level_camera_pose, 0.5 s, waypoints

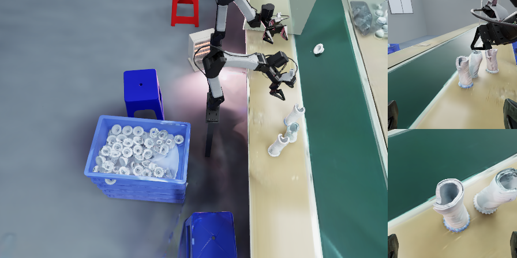R 490 1174 823, 67 58 -47, -58 1 -82, 95. L 491 1149 1168, 32 -2 -95, -95 -1 -32, 90. Camera 1389, 0 89 46, 100 0 0
R622794456567558453442501418095 L623787542532498405405499468090

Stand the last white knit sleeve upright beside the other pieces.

done
